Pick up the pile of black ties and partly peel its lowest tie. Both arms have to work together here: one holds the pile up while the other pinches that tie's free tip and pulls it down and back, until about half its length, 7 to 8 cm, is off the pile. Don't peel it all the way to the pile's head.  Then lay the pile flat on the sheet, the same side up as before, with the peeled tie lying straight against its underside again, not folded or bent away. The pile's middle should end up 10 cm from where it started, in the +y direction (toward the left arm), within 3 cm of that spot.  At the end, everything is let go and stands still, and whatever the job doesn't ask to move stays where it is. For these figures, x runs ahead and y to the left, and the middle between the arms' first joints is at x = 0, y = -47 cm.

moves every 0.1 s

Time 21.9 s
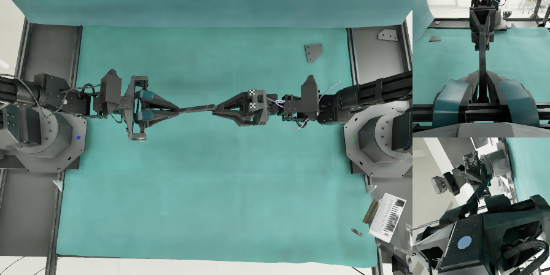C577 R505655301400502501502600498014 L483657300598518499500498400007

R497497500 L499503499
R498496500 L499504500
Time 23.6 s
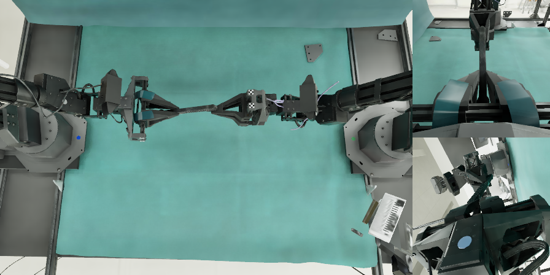C577 R504655301400501501501600498000 L483658300598518499500498400007

R500497500 L499503499
R500497500 L499503500
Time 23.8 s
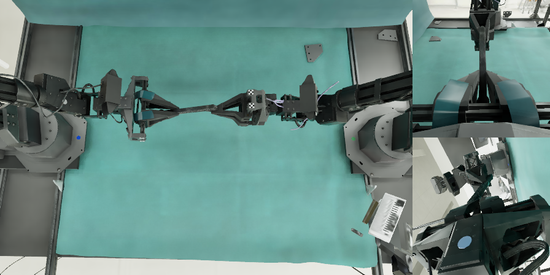C577 R504655301400501501501600498000 L483658300598518499500498400007

R500497500 L499503499
R499500500 L499503499
R499503500 L499503500
R498508500 L499503500
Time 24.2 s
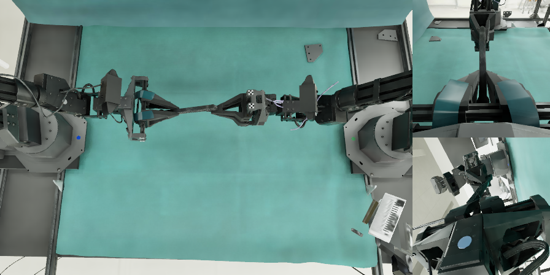C577 R504655301400501501501600498000 L483658300598518499500498400007

R497512500 L499503500
R496516499 L499503500
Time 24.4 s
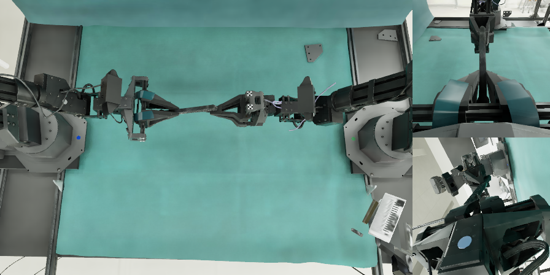C577 R503658301400501501501600498000 L483658300598518499499498400007

R495518499 L499502500
R494516500 L499502500
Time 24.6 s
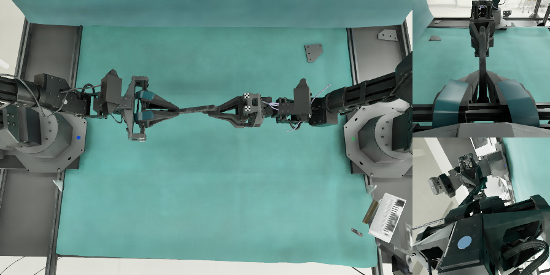C577 R502660301400501501501600498000 L483658300598518499499498400007

R495517500 L499502500
R496512500 L499502500
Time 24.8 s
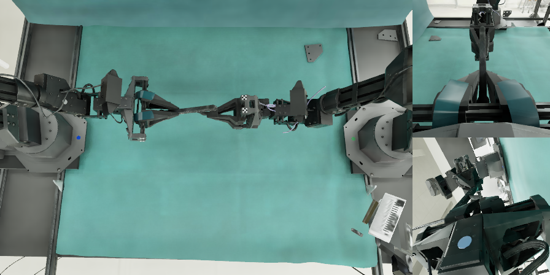C577 R501663301400501501501600498000 L483658300598518499499498400007

R496509499 L499502500
R497509500 L499502500
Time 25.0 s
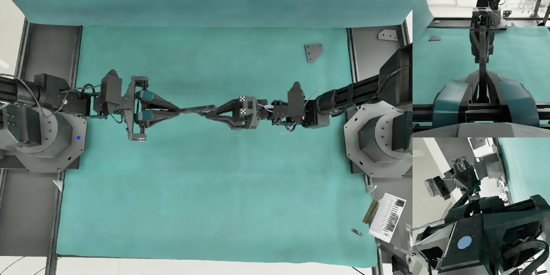C577 R501665300400501501501600498000 L483658300598518499499498400007

R497508500 L499502500
R497508500 L499502500
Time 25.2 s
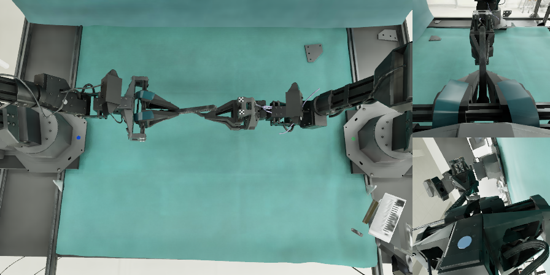C577 R500666301400501501501600498000 L483658300598518499499498400007

R497508500 L499502500
R497508500 L499502500
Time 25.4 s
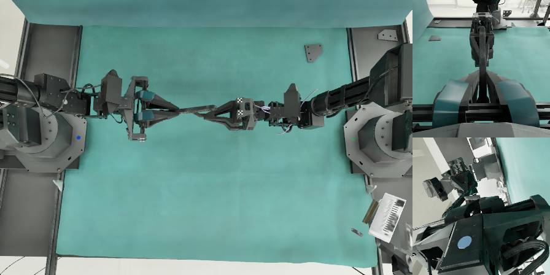C577 R499667300400501501501600498000 L483658300598518499499498400007

R499506500 L499502500
R500503501 L499502500
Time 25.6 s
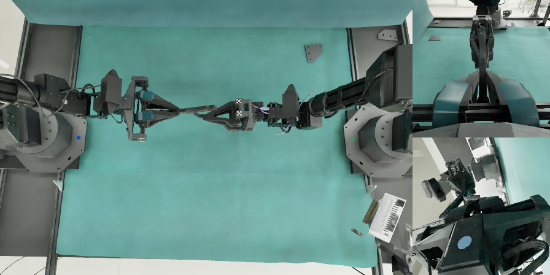C577 R499668300400501501501600498000 L483658300598518499499498400007

L499502500
L499502500
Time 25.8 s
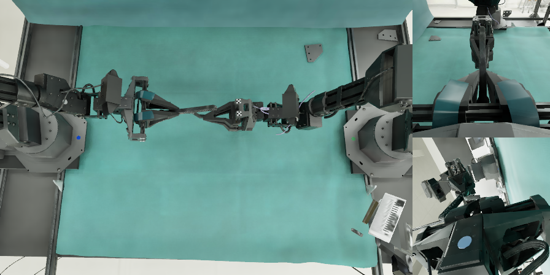C577 R499669300400501501501600498000 L483658300598518499499498400007

L499502500
L499502500
L499502500
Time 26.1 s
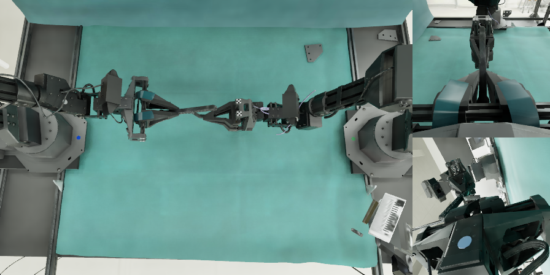C577 R499668300400501501501600498000 L483658300598518499499498400007

L499502500
L499502500
L499502500
L499502500
L499502500
L499502500
L499502500
R500500500500500500518 L499502500
R500500500500500500518 L499502500
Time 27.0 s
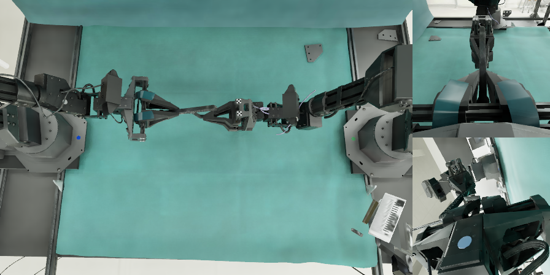C577 R499668300400501501501600498011 L483658300598518499499498400007

R500501500500500499513 L499502500
L499502500
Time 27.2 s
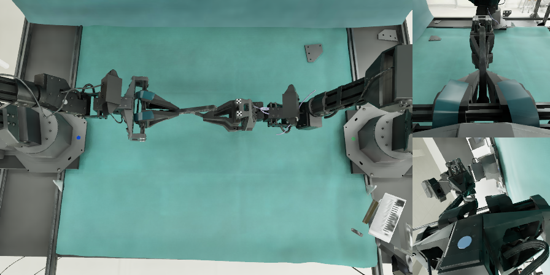C577 R499669300400501501501600498018 L483658300598518499499498400007

hold
L499502500
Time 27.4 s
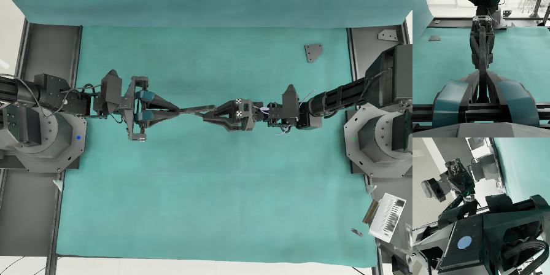C577 R499669300400501501501600498018 L483658300598518499499498400007

L499502500
R507498500 L499502500
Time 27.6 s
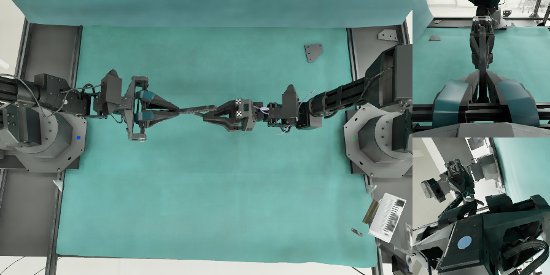C577 R499669300400502501502600498018 L483658300598518499499498400007

R513497500 L499502500
R524494500 L499502500
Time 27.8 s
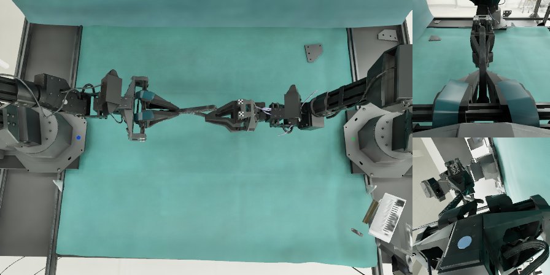C577 R502669300400502500502600498018 L483658300598518499499498400007

R532492501 L499502500
R538492502 L499502500
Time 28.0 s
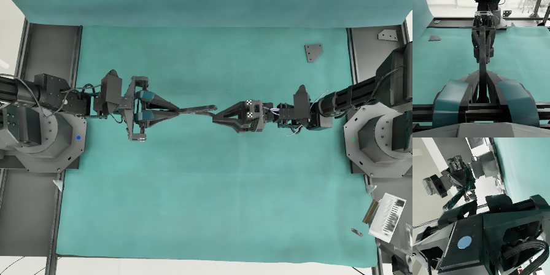C577 R507667299400502500502600498018 L483658300598518499499498400007

R541491503 L499502500
R540489503 L493508501500502502494
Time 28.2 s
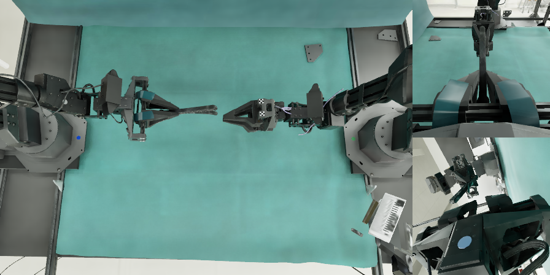C577 R513666299400501500501600498018 L483658300598519498498499400007

R537486502 L488514501501504505494
R531480500 L479523504501507508494
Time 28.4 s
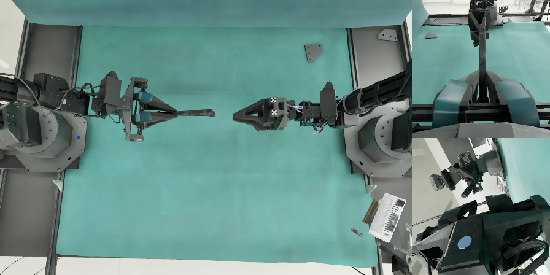C577 R519662299400501500501600499018 L481661299597522495495499400007

R526476498 L473528505502509511494
R517483499 L479522505501507508494
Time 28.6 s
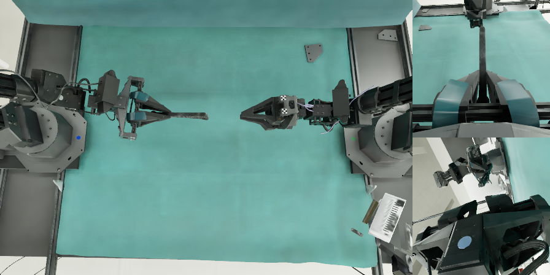C577 R523657299400500500500600500018 L476665301596527490490500401007

R514484500 L478523504501508509494
R514481499 L474527501501510510494
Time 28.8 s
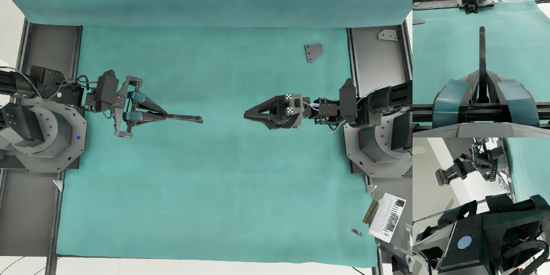C577 R524654298400500500500600500018 L473669300593532485483501401007

R513482499 L475526504502508510494
R512482499 L474527503501509511494
